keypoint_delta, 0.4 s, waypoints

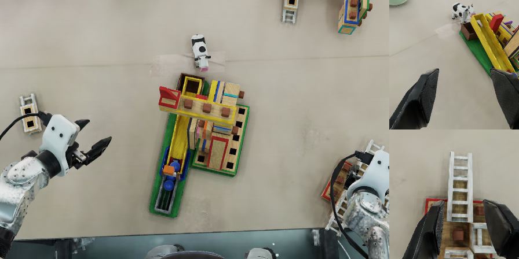R 357 872 184, 37 71 60, 87 -5 -49, 43. L -188 779 245, 58 46 67, 78 -9 -61, 56. Camera 928, 0 95 31, 100 0 0

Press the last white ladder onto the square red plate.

R495475498490490512499494511 L473515497449520545435522500
